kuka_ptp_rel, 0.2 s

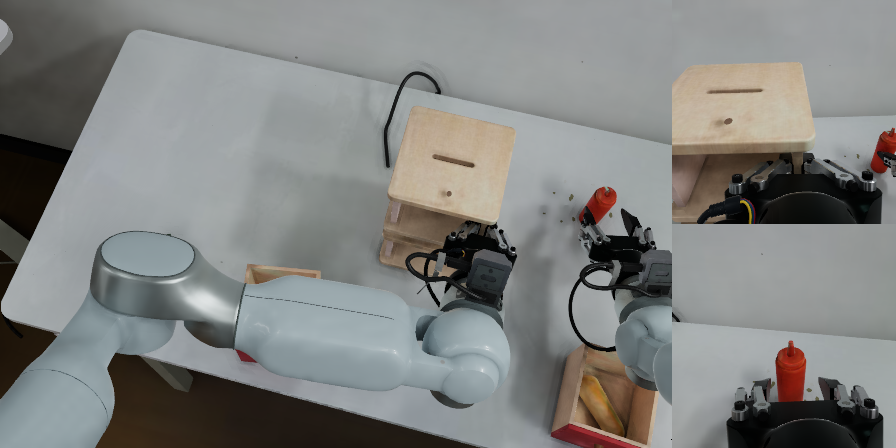R joints 15 44 -105 70 108 25 9, 674 -339 66, 85 14 -51, 17 -99 0, 57. L joints 5 -88 63 -83 -86 -2 -79, 572 -141 182, 86 -4 -51, -4 -100 1, 9. Camera 109 -39 1094, 39 10 -91, 24 -97 0

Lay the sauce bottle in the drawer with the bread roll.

R: PTP_REL {A1 -2.16, A2 1.54, A3 2.14, A4 -3.35, A5 -0.07, A6 -0.55, A7 -0.69}
R: GRIP(48.8)
L: PTP_REL {A1 0.63, A2 0.11, A3 -0.75, A4 -0.05, A5 0.90, A6 0.69, A7 0.05}
L: GRIP(0.0)
